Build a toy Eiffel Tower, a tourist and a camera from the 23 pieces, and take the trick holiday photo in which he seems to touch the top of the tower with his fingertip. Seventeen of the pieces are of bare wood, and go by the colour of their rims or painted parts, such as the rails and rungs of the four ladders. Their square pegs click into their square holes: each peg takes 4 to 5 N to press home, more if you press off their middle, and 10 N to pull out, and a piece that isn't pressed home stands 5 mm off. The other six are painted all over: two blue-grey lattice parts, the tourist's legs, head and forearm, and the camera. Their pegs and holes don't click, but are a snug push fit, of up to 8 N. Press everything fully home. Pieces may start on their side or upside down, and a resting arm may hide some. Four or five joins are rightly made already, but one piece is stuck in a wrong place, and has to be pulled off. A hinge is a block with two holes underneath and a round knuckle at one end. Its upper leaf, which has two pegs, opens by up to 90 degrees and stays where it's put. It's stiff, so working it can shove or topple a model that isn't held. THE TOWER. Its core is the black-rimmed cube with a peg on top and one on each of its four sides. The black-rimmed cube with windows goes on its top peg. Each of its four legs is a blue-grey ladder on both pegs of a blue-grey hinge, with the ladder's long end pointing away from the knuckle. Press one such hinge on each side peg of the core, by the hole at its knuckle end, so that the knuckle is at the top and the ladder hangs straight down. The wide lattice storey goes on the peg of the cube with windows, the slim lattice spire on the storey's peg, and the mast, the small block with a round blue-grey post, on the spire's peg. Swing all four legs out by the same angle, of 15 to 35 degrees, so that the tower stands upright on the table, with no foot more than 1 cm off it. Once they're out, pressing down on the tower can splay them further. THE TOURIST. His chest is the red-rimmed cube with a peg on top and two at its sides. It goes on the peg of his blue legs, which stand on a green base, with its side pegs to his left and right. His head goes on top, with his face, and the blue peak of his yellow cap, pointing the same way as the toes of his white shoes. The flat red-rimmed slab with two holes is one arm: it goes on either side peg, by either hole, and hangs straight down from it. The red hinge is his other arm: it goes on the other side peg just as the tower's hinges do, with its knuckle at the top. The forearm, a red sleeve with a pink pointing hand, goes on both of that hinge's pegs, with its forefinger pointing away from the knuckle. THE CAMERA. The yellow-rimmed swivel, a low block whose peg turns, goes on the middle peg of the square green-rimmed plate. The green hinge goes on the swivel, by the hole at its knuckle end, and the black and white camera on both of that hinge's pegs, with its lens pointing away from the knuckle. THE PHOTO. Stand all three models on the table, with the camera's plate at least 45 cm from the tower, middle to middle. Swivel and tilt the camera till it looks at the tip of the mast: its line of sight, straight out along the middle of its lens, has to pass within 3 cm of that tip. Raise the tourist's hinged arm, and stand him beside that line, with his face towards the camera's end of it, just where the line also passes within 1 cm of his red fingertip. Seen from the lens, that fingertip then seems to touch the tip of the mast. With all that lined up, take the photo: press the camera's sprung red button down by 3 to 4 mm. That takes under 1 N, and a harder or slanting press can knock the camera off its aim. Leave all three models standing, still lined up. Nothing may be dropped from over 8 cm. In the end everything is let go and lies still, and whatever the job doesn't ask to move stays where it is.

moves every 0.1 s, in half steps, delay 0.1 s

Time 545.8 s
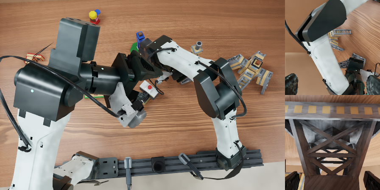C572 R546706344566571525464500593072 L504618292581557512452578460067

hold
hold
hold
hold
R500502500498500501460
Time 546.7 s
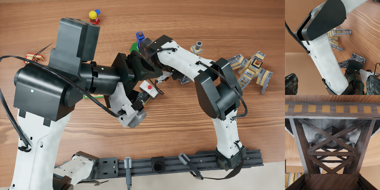C572 R546706344565571525464500593047 L504618292581557512452578460067

R500500500500500500484
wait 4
R498478504
R497456507503500501490
R500430510
R499408516508500504490
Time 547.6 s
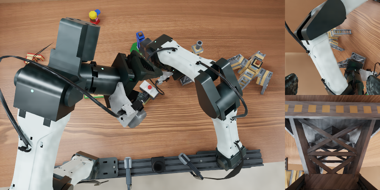C572 R546703342566571523464503593047 L504618292581557512452578460067

R519390514512502506490
R536382514513504508490
R559378515516506509490
R570380520520506511490
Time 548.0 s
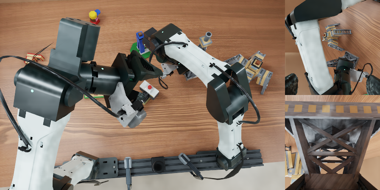C572 R553684343563573524468496595047 L504618292581557512452578460067

R580384520518506509490
R586388518518506505490
R592396514516504501490
R596402509514504500490
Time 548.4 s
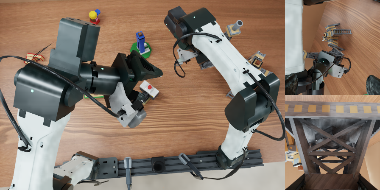C572 R566671344560575527475486596047 L504618292581557512452578460067

R593416501508502494490
R587428496506502491490
R577442495502500489490
R580454489496502488490
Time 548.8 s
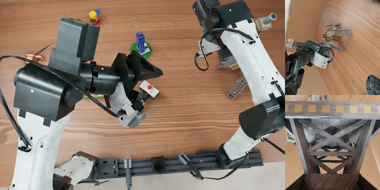C572 R581660342561575526480483596047 L504618292581557512452578460067

R585462482493502486490
R583466479493502486490
R580480471487502485490
R572492470484500484490
